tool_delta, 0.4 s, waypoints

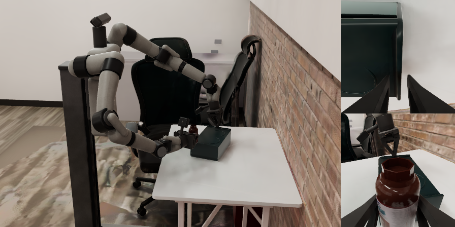R 105 740 1728, 56 7 83, 83 0 -56, 43. L 254 785 1982, 22 97 -10, 38 1 92, 22. Camera 881, 0 34 94, 100 0 0

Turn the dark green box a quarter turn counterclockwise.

R500500500500500500457 L500501507500499500500
